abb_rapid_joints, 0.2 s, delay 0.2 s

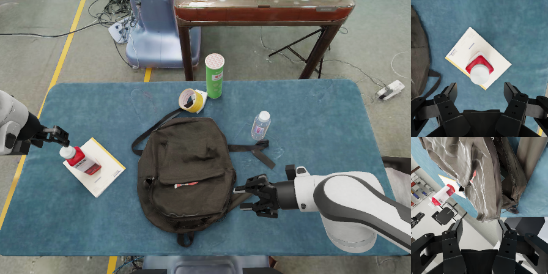R joints -121 47 98 -168 21 141 -30, 316 -127 174, 2 88 -48, -70 -33 -63, 50. L joints 110 53 -104 -127 53 103 116, 471 420 258, 2 1 -100, 0 100 1, 68. Camera 222 -31 861, 39 1 -92, -2 -100 -2
T_ROB_R: MoveAbsJ [-120.9,46.8,98.5,-167.9,21.2,141.1,-30.4], vmax, fine, tool0;
T_ROB_R: g_MoveTo 49.7;
T_ROB_L: MoveAbsJ [109.6,52.7,-103.7,-127.3,53.5,103.3,116.3], vmax, fine, tool0;
T_ROB_L: g_MoveTo 68.3;

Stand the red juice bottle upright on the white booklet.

T_ROB_R: g_MoveTo 49.6;
T_ROB_L: MoveAbsJ [109.0,52.1,-103.7,-125.9,51.7,101.4,116.7], vmax, fine, tool0;
T_ROB_L: g_MoveTo 68.2;
